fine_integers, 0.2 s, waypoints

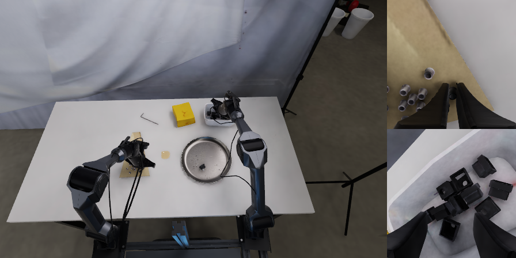R 582 -234 85, 50 6 -86, -58 -71 -39, 47. L 305 195 27, 4 -2 -100, -32 -95 0, 7. Camera -117 -44 1026, 53 -3 -85, -6 -100 0
58248,-23415,8454,-26106,10398,-6740,4686,30484,19506,2659,30864,-5133,697,714

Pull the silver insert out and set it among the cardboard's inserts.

54873,-22980,10285,-26697,9512,-6625,4706,30156,19685,2078,30926,-5030,266,0
